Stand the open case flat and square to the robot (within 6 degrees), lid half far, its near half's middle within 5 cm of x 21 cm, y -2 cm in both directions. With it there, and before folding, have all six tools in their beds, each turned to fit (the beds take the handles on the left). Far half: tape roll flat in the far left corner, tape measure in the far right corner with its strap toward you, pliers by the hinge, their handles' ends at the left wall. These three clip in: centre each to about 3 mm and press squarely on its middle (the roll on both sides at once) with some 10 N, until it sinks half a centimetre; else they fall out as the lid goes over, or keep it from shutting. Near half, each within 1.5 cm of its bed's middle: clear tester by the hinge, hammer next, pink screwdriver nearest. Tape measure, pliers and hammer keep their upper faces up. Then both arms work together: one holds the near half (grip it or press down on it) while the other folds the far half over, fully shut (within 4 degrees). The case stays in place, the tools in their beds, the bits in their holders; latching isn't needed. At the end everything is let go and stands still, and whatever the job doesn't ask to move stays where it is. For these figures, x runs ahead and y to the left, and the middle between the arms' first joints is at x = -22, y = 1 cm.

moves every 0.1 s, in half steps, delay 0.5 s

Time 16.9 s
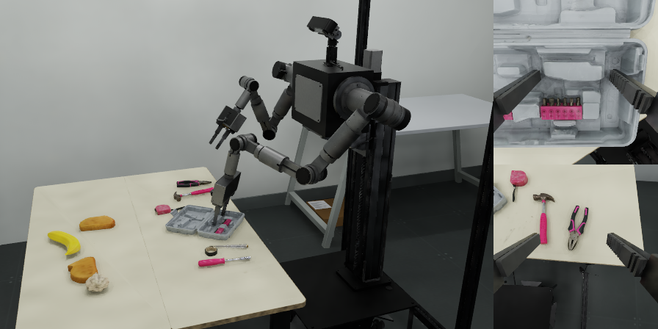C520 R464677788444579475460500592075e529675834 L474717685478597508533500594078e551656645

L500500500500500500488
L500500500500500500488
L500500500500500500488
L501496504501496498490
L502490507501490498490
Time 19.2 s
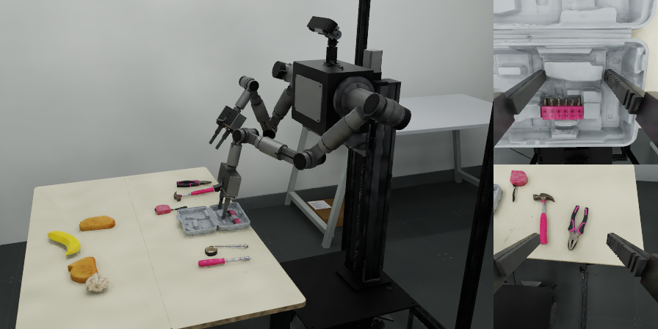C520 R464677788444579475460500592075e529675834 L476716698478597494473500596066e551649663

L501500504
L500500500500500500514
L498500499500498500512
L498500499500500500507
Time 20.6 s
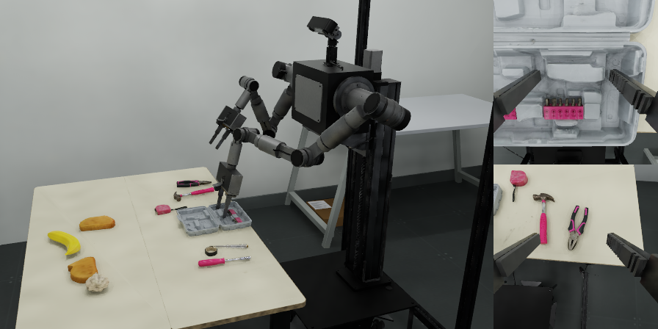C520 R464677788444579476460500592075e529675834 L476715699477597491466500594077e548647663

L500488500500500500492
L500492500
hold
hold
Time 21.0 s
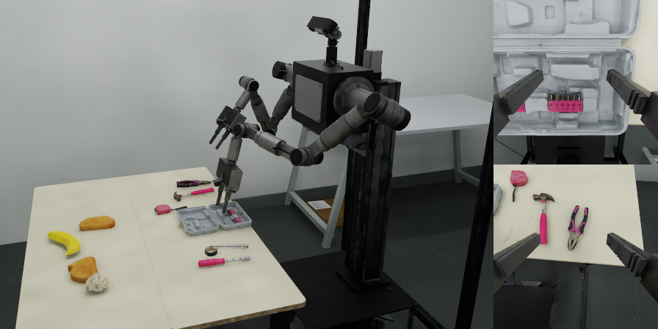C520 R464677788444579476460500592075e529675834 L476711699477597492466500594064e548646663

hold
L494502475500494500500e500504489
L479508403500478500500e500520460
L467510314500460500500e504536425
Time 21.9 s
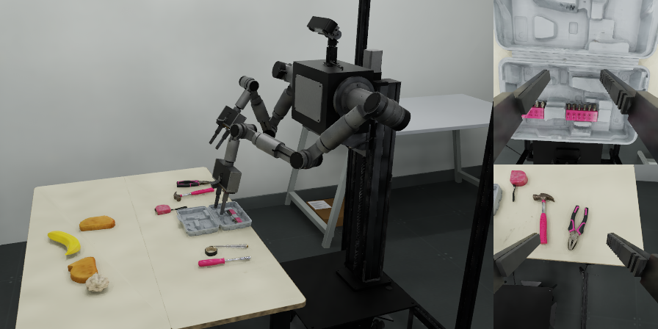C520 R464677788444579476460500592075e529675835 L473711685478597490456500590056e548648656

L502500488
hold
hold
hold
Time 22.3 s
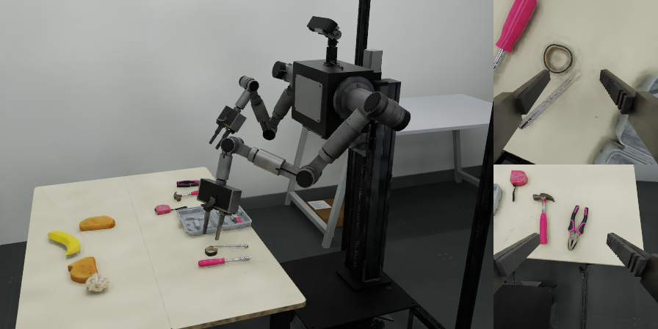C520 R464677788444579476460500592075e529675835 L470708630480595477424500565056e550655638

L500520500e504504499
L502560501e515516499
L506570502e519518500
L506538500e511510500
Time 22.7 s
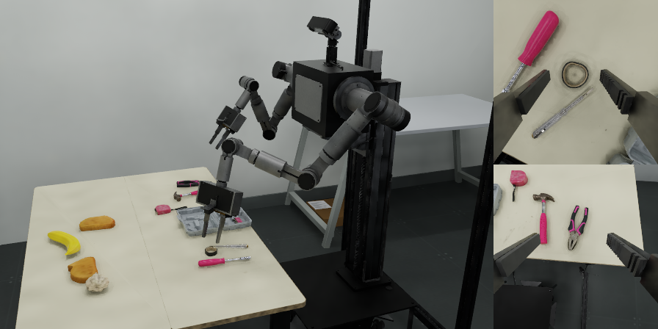C520 R464677788444579476460500592075e529675835 L470707628480595476424500565056e552657636

L502508501
hold
hold
hold
hold
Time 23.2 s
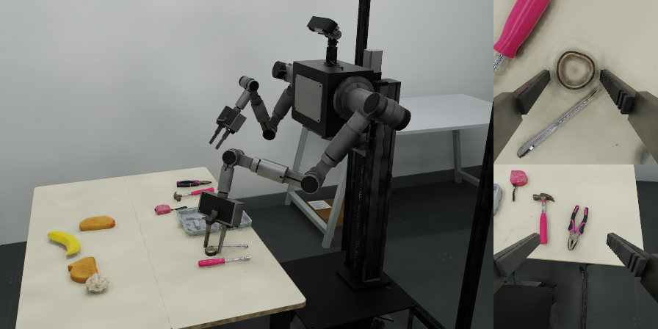C520 R464677788444579476460500592075e529675835 L472718629481595476424501565056e554659636

L494498498
L491496497
L494496498500500500470
L498498499500500500470
L499500502500500500480
L500500500500500500487
L500500500500500500487
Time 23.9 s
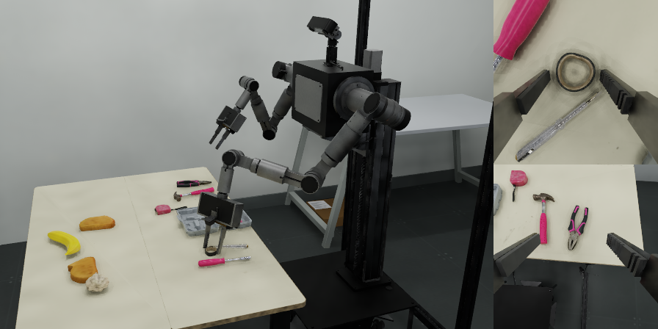C520 R464677788444579476460500592075e529675835 L471718629480595476424501565056e554659636

L500500500500500500487
L500488500
L500476500
L500472500
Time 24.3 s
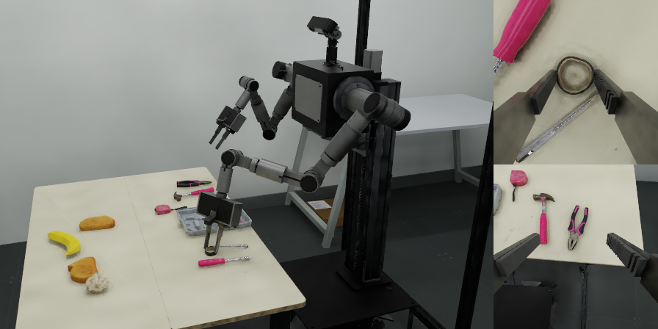C520 R464677788444579476460500592075e529675835 L470717628480595476424501565041e553658635

L500476500
L500476500
L500474500
L500474500
L500486500
hold
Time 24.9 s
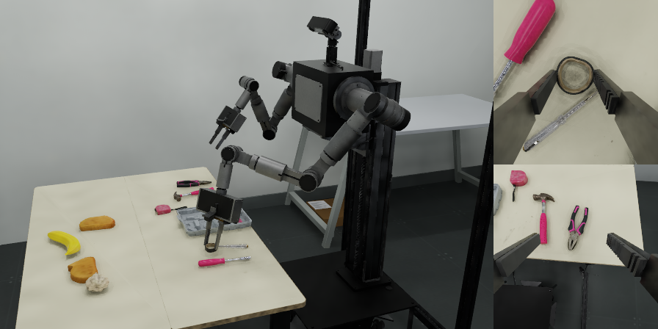C520 R464677788444579476460500592075e529675835 L471713628480595476423501564041e552657635

hold
hold
L496500505500504500490e498498499
L486502521503518499490e494494500
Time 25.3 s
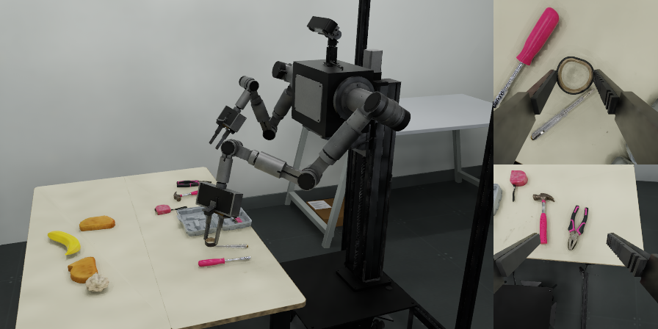C520 R464677788444579476460500592075e529675835 L471708628480595476423501564041e551656635

L476502538503534497490e489488502
L466502554501546496490e484484503
L459500566501556498490e482480502
L458500576503562499490e482478504
L461500579502564501490e482476504
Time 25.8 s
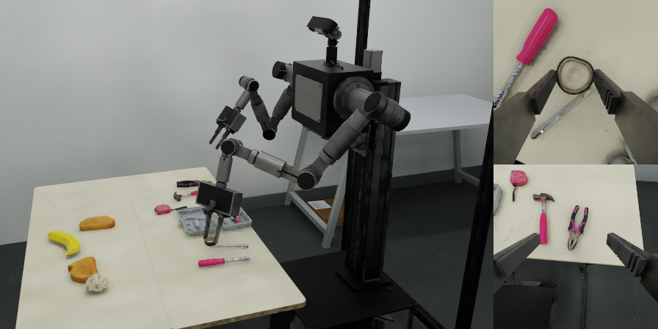C520 R464677788444579476460500592075e529675835 L470708629480595477426500567041e550655635

L463498578501564503490e482476504
L467496573501562503490e482474504
L472496566501554503490e482474504
L479496554501544504490e486480503
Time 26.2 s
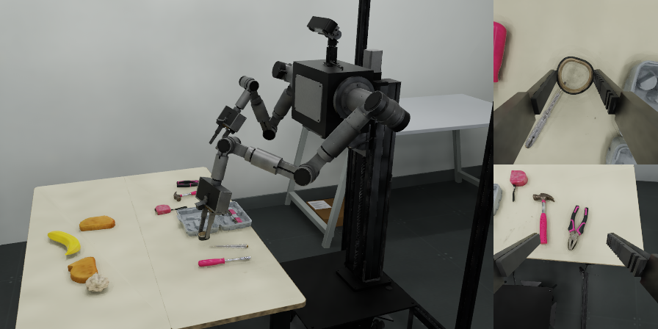C520 R464677788444579476460500592075e529675835 L463709641475596487455501589041e547652636

L485496541501534504490e490486503
L491498524499520502490e493490502
L497498509500506500490e495494502
hold
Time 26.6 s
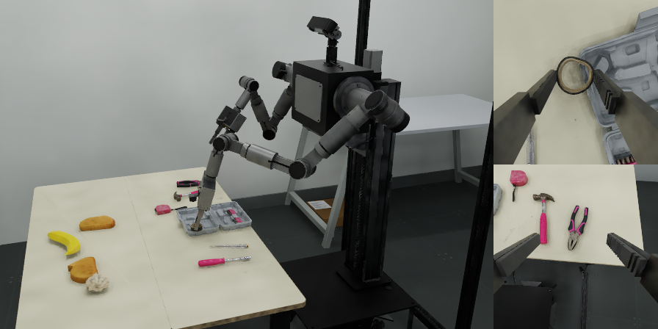C520 R464677788444579476460500592075e529675835 L455708657471596500501500600041e544647637

hold
hold
hold
L500508500e502502501
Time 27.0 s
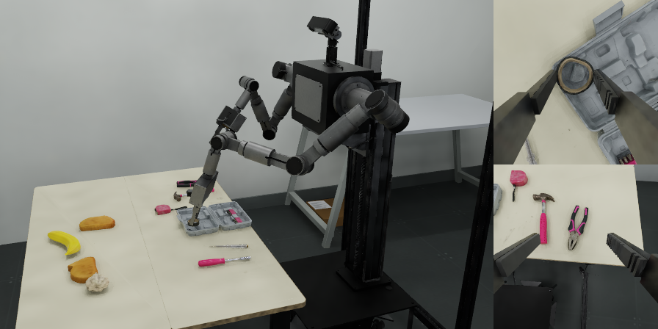C520 R464677788444579476460500592075e529675835 L453708665470595507522500598041e542645637

L499524502e504506501
L499528504500502500490e506508502
L501514503e504506501
hold
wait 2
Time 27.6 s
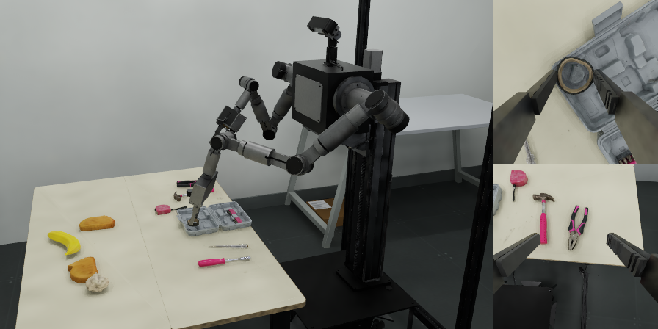C520 R464677788444579476460500592075e529675835 L452709665470595507522500598041e542644637

hold
L501504498
L501508498
L501508498
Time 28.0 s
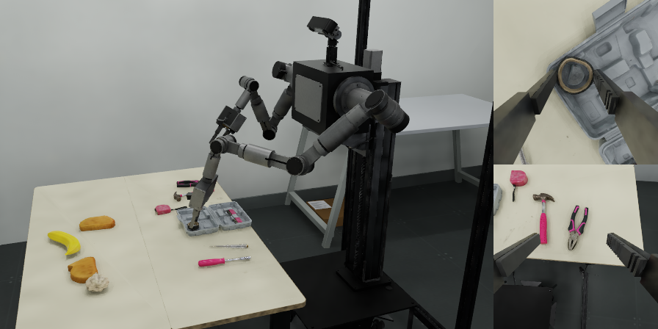C520 R464677788444579476460500592075e529675835 L453712665470595507522500597041e542645638

L500508500
L500508500
L503504499499500502514
L500500500499500502505
L500492500
L500482500
L500488500
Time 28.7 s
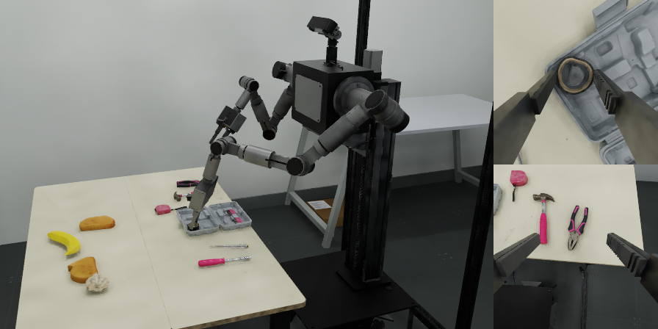C520 R464677788444579476460500592075e529675835 L452713666470595507522500597041e542645638

hold
hold
hold
hold
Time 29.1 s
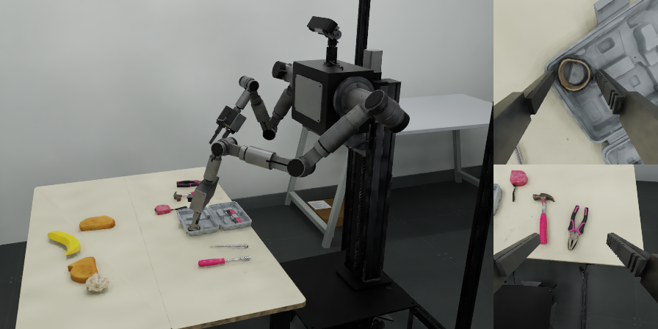C520 R464677788444579476460500592075e529675835 L453712665470595507523500597046e543646638

L497502501501500498482
L494502504501500498482
L497506503500500500490
L499514502
L499512502
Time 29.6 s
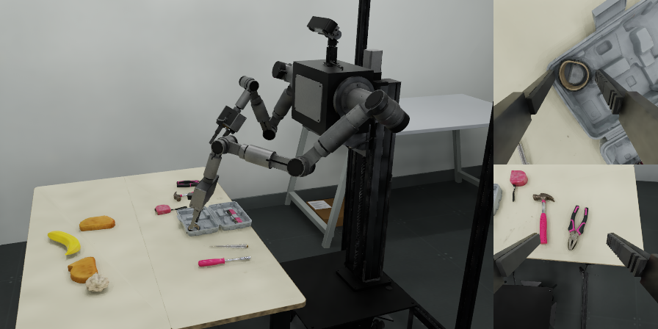C520 R464677788444579476460500592075e529675835 L453712665469595507523500597045e543646638

L500508500
L500508500
L500508500
L500508500
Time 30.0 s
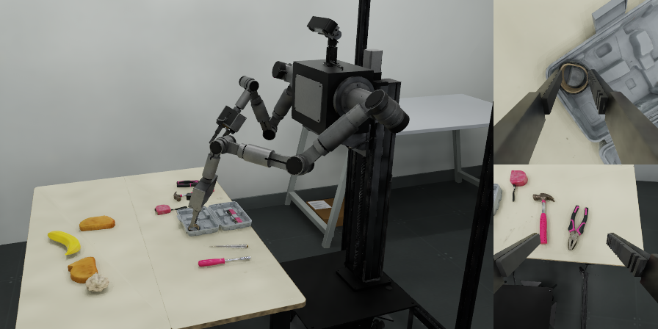C520 R464677788444579476460500592075e529675835 L452712666470595507522500597029e542645638

L500506500
L499504502
L500490500
L500478500
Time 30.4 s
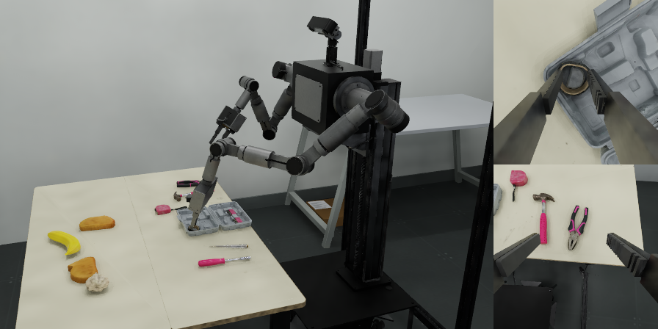C520 R464677788444579476460500592075e529675835 L452714666470595507522500598028e542645638

L500480500
L500480500
L500476500
L500484500
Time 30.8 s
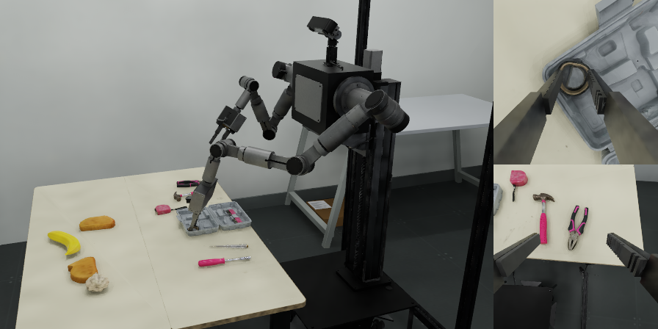C520 R464677788444579476460500592075e529675835 L452715666470595507522500597028e542645639

L498494499
hold
hold
hold
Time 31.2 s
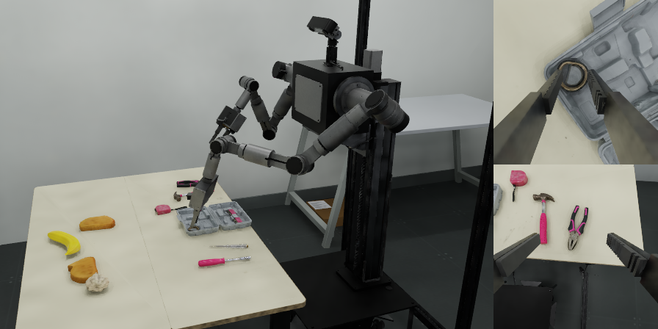C520 R464677788444579476460500592075e529675835 L453711666470595507523500597028e542645638

hold
L499508497
L498516495
L499520497
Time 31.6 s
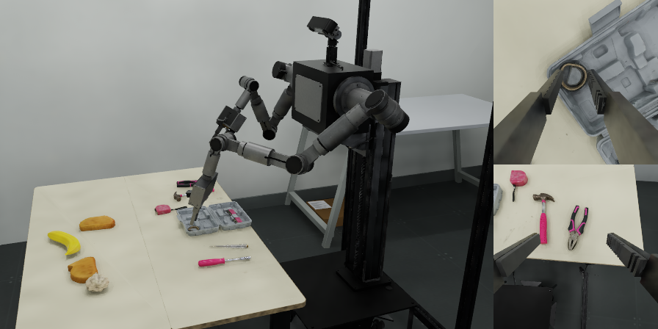C520 R464677788444579476460500592075e529675835 L452710666470595507523500597028e542644638

L498520499
L500516500
L500512500
L500510500
L499510502
L500508500
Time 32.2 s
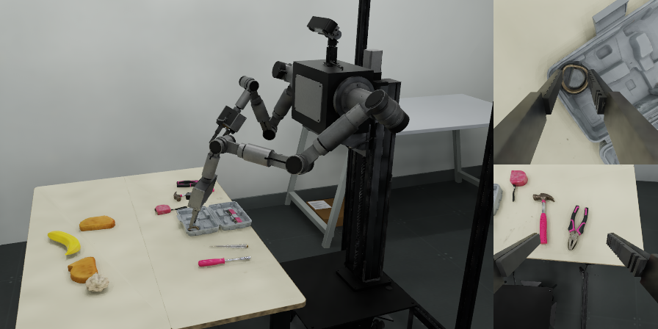C520 R464677788444579476460500592075e529675835 L452712666470595507522500597028e542644638

L500506500
L502494501
L502480501
L502478501
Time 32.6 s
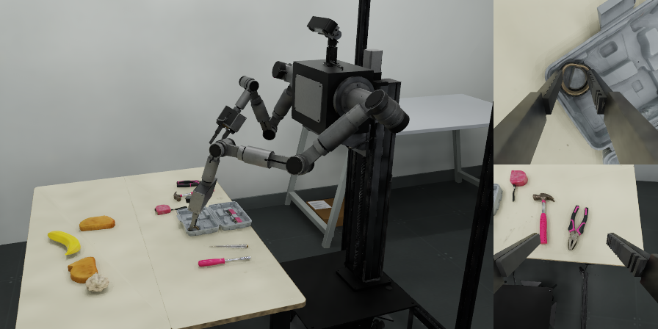C520 R464677788444579476460500592075e529675835 L451715665469595507522500597028e542645638

L500476500
L500474500
L498484499
L498496499
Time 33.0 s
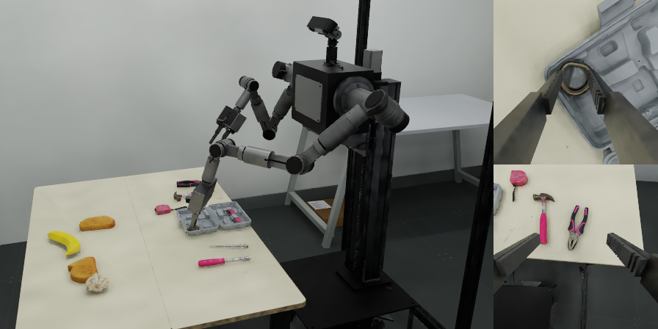C520 R464677788444579476460500592075e529675835 L452714666470595507523500597028e542644639

hold
hold
hold
L504498499e504506501
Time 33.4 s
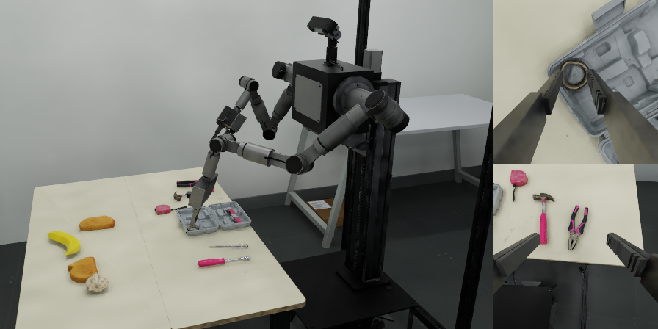C520 R464677788444579476460500592075e529675835 L452710666470595507523500597028e541644638

L518494496e514522507
L535488485499500497500e528538516
L553490466499498496500e540550525
L572492441500492494500e551558529
L595502417498484489500e556558533
L613512404497476484500e558552534
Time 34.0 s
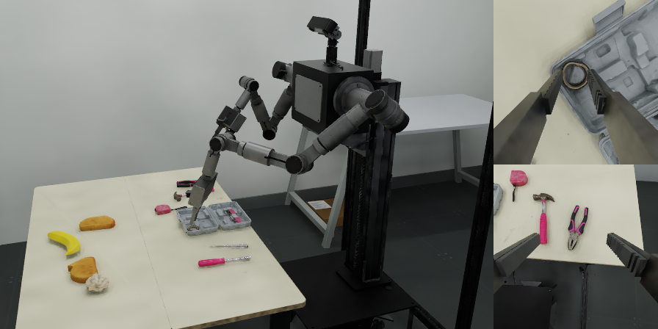C520 R464677788444579476460500592075e529675835 L453709665470595507523500597028e542645639

L618520406498474482500e555544530
L607520426500478483500e544532524
L573514456500486489500e528520516
L529506485499494496500e513508507
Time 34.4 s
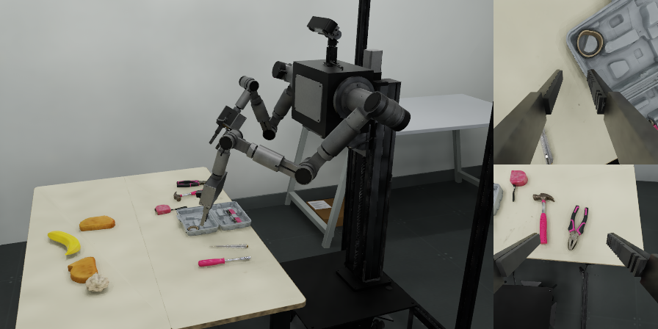C520 R464677788444579476460500592075e529675835 L468706653474596504517501599028e552656644

L505502498
hold
hold
hold
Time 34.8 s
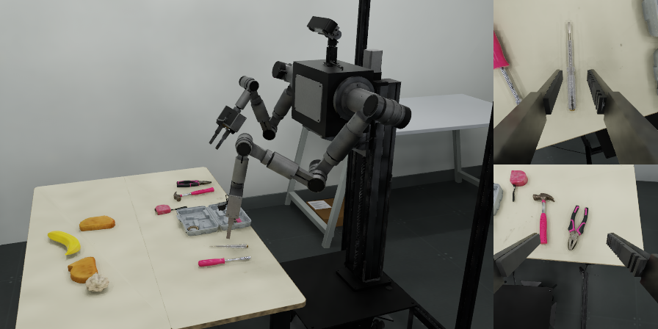C520 R464677788444579476460500592075e529675835 L487709638483599500503501600028e560663649

L498518499e507506498
L496554501e518514496
L497560501e521516495
L503532499e511510498
L501508498
hold
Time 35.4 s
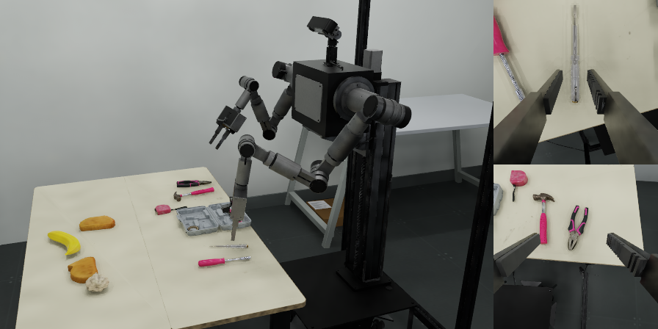C520 R464677788444579476460500592075e529675835 L488711637484599500502501600028e562664649

hold
hold
L500500500502502501472
L500500500500502500472
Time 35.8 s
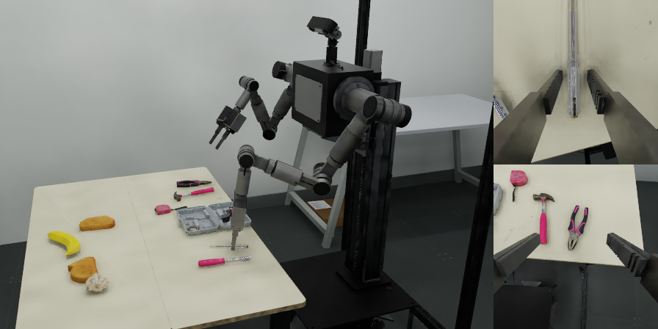C520 R464677788444579476460500592075e529675835 L489719638485599500502500600028e565666649

L500500500500500500482
L500498500500500500489
L500500500500500500489
L500500500500500500489
L502488501
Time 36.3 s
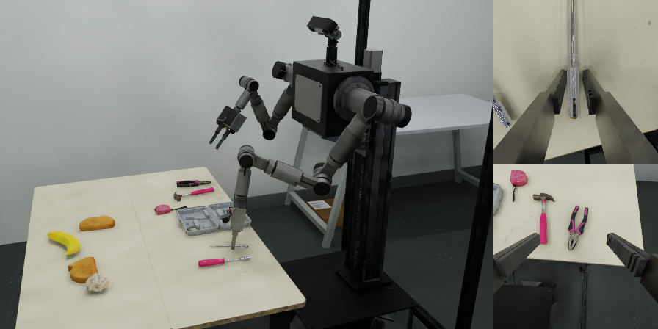C520 R464677788444579476460500592075e529675835 L489719638485599500502500600011e565666649

L499476502
L498470499
L500476500
L500476500
L500472500
L498474499
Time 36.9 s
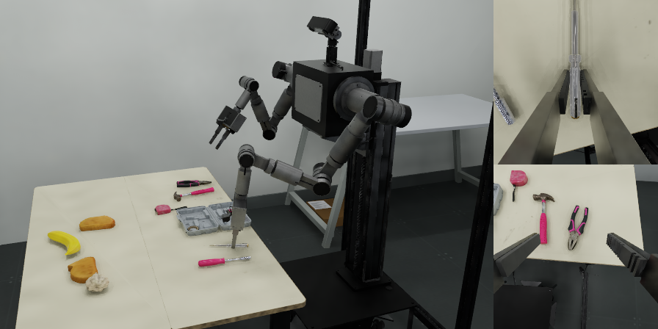C520 R464677788444579476460500592075e529675835 L489718637485599500502500600011e564666649

L500488500
hold
hold
hold
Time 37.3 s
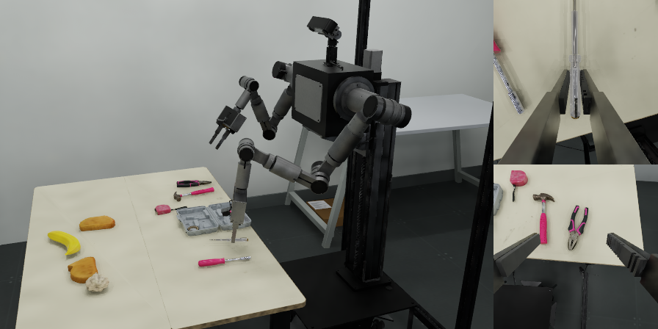C520 R464677788444579476460500592075e529675835 L489712637485599500501500600011e562664649

L489496513501510503490e496498499
L465492551501534504490e483488494
L442486596501562504490e467476490
L437484628500584506490e455464488
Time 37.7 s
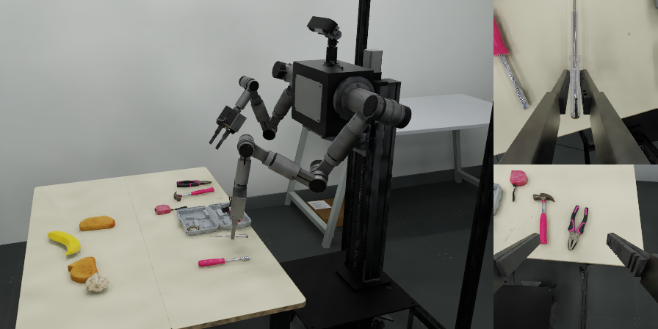C520 R464677788444579476460500592075e529675835 L489710637485599500501500600011e561663649

L449488641500596506490e452458487
L470498638497596501490e450452486
L489504615496586499490e451448489
L504510584497572497490e458452491
L510512555498554495490e469462493
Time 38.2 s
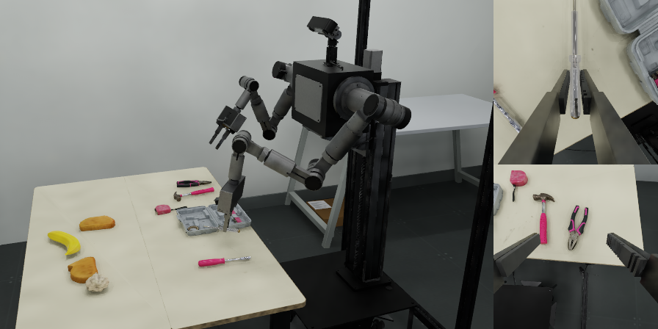C520 R464677788444579476460500592075e529675835 L481708652483598506535500594011e557660648

L507508528497530497490e480474497
L501502509498510499490e492490499
hold
hold
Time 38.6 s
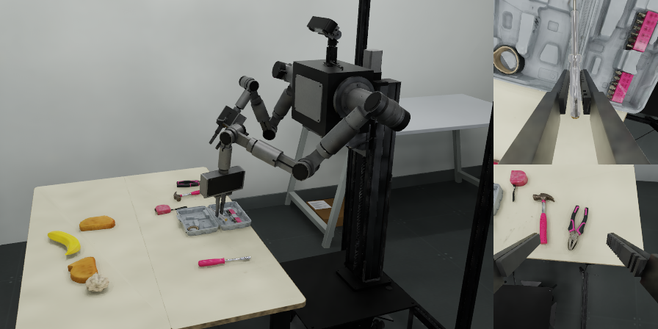C520 R464677788444579476460500592075e529675835 L476709681491598515589501546011e547650645

hold
hold
L500508500e502502501
L498522499e504506499
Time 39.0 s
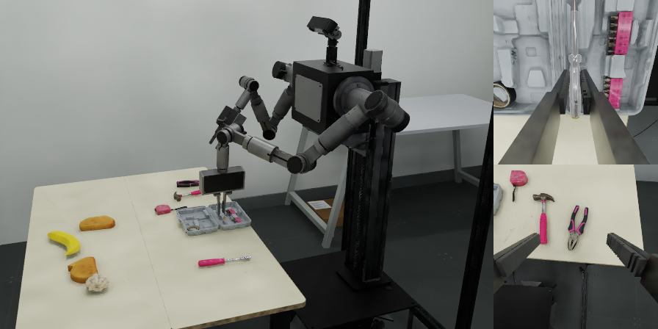C520 R464677788444579476460500592075e529675835 L477710684495599515594500534011e543646645

L497524501499502502490e504508499
L500512500e503506499
hold
hold
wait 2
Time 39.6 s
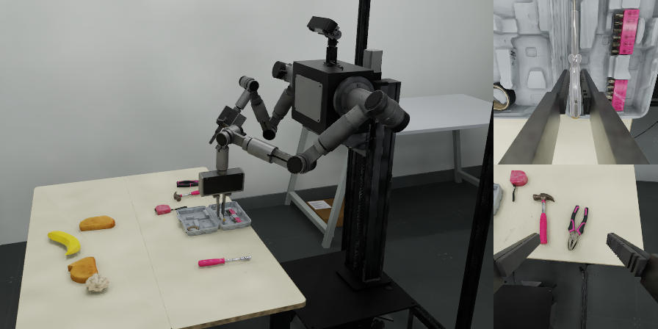C520 R464677788444579476460500592075e529675835 L476712684494599515594501533011e544646645

L500500500500500500514
L500498500500500500509
L500488500500500500516
L500480500500500500510
L500476500500500500516
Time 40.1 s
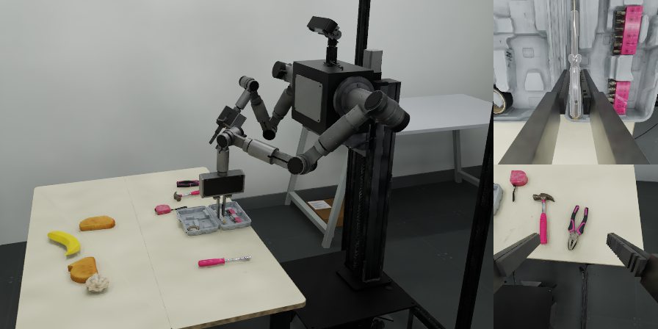C520 R464677788444579476460500592075e529675835 L477713684494599515594501533011e544647645

L500478500500500500511
L500488500498544506505
L500496500495590513500
L499500497495602515500
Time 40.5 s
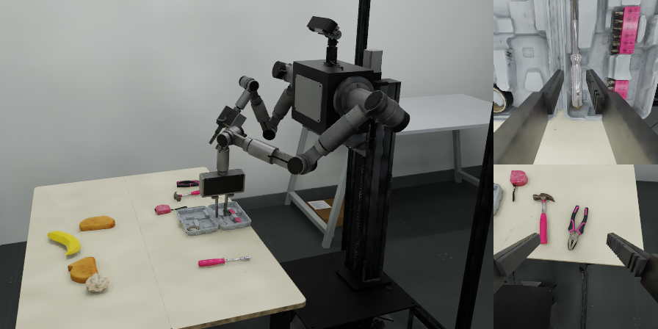C520 R464677788444579476460500592075e529675835 L477712684494599514595501532028e544647645

L498500499495602515500
L498498499494602517500
L499500497492602516500
L501500498493602514500
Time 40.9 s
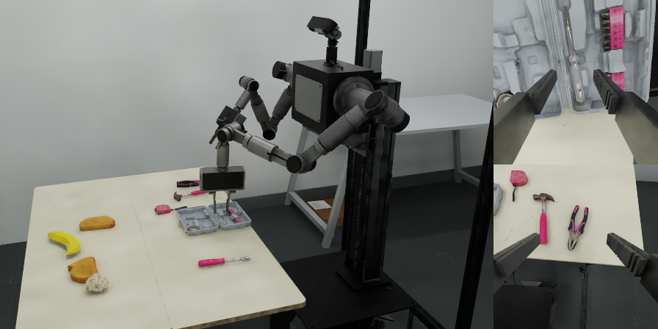C520 R464677788444579476460500592075e529675835 L477709684495599515600504509041e543645643

L498498499495604515500
L499500497497558509500e500500500
L499500497499510502500e505508510
hold
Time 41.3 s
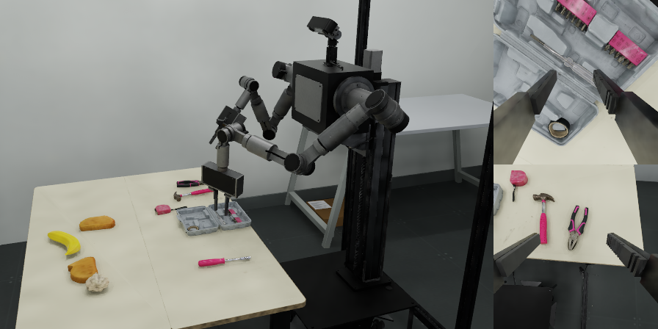C520 R464677788444579476460500592075e529675835 L477708684494599515575514435041e540643637

hold
hold
hold
L497500484498502499500e499500496
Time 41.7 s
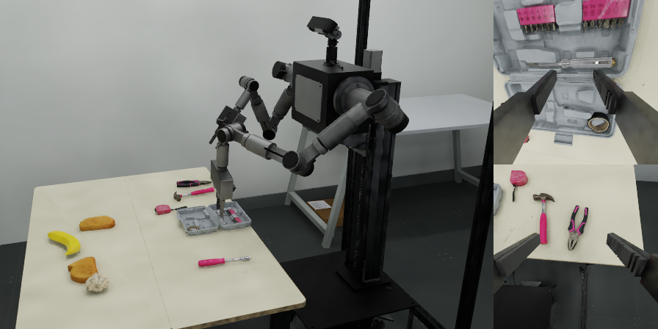C520 R464677788444579476460500592075e529675835 L476708683494599514529515406041e539640635

L487504440496502501500e502504482
L479510386492502499500e507508462
L480510338490502499500e511510446
L488508309488504498500e516510438
L502508293487502495500e519510435
